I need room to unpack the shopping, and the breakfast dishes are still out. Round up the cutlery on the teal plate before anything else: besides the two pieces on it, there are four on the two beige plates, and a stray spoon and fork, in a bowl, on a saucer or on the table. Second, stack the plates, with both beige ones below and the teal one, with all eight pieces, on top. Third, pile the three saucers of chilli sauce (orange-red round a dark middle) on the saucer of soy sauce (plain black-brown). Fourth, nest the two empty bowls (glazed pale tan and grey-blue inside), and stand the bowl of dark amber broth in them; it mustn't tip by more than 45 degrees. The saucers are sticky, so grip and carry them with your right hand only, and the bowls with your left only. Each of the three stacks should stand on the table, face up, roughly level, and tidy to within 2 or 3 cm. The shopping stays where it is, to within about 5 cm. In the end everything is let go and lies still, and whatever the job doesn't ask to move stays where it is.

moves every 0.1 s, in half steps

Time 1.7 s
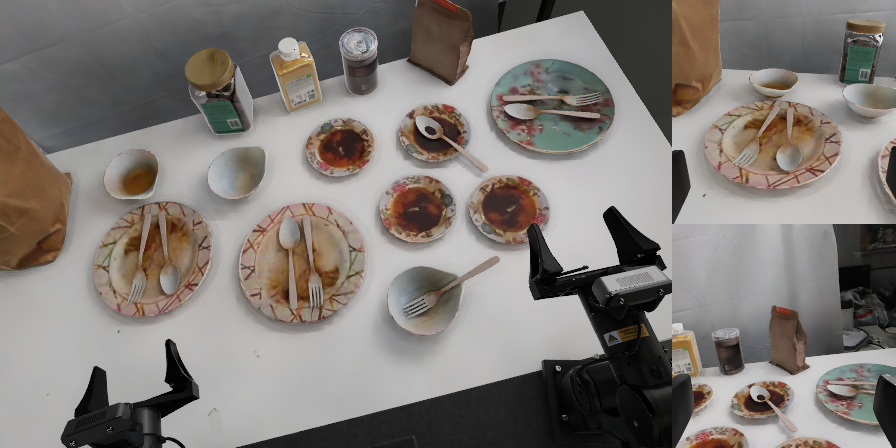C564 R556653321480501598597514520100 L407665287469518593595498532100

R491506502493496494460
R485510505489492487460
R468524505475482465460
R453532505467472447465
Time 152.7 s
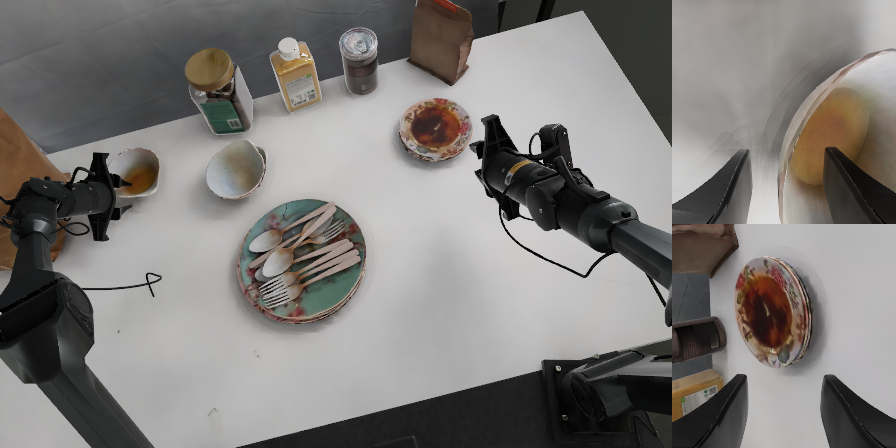C564 R536677364473567569521574436040 L367706373509586551515448584028

L500500500500500500464
L500500500500500500479
hold
hold
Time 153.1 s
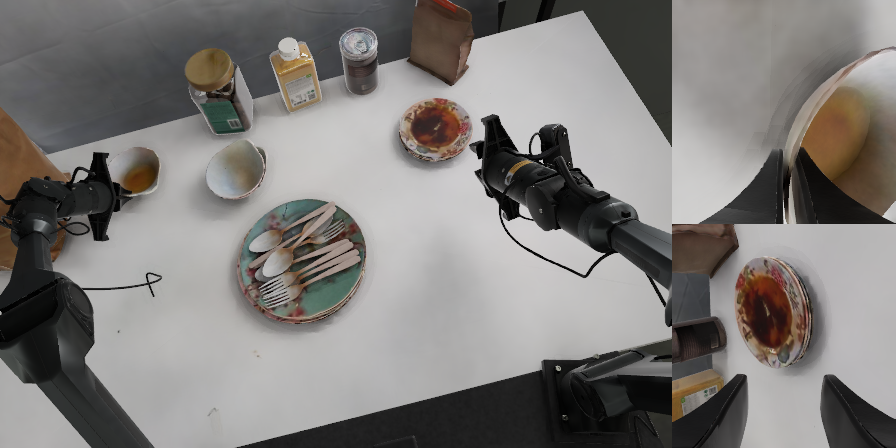C564 R536677364473567569521574436040 L367706373509586551515448584004

hold
L501488502502500499497
L501478506504500499497
L503456507506500499497
L505434505509500498497
L526416504509502498497
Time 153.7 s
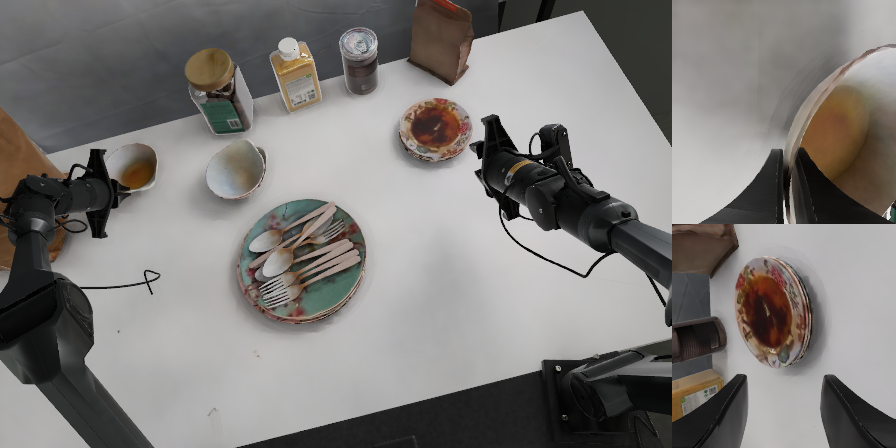C564 R536677364473567569521574436040 L368702374509584553514446583004

L542404504509504498497
L577414506504506499497
L608434503500510500497
L630460496498512500497
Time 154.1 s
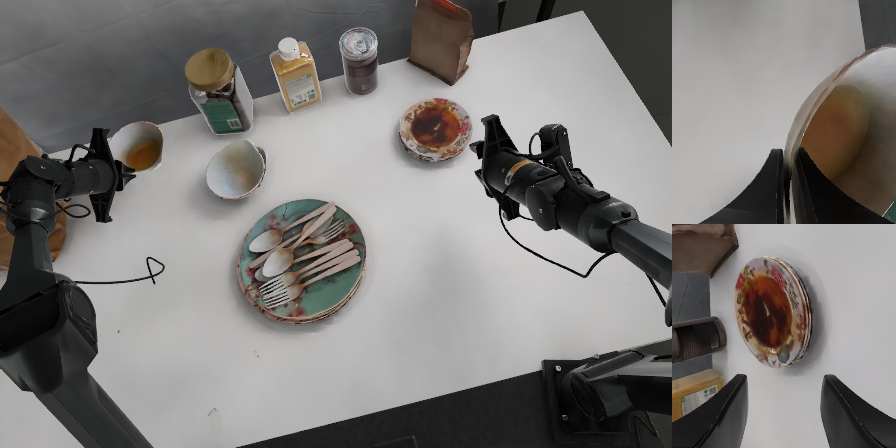C564 R536677364473567569521574436040 L380690376512583555516444581004

L636476491498512501497
L631484486500510502497
L627484485501510504497
L618486481503510503497
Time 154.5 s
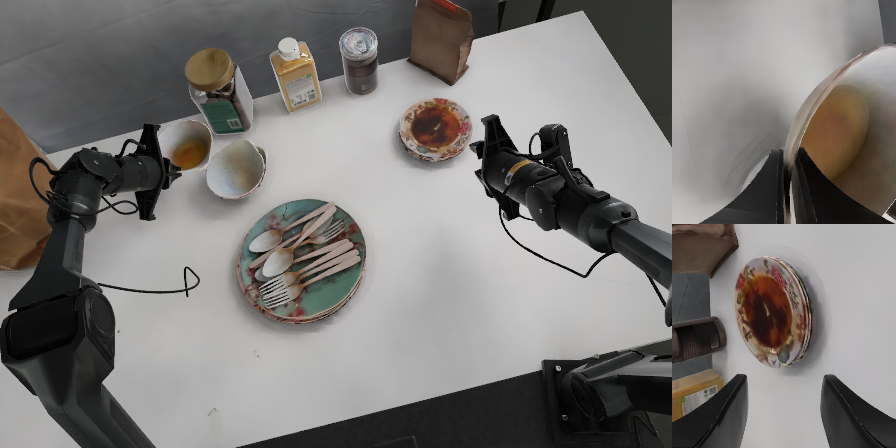C564 R536677364473567569521574436040 L403689374516584552521446581004

L610488479505510503497
L589494480508508502497
L572498482508506502497
L540502487508502502497
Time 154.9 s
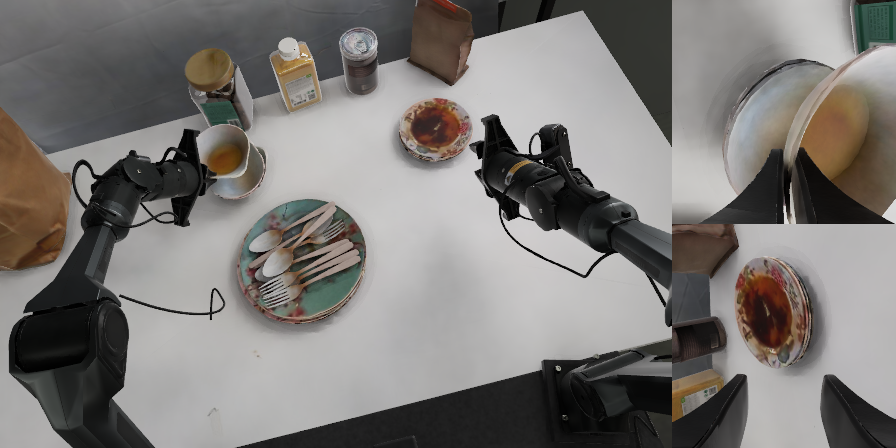C564 R536677364473567569521574436040 L419690370518583553526445579004

L520504494
L504498499
L500492500
L500488500
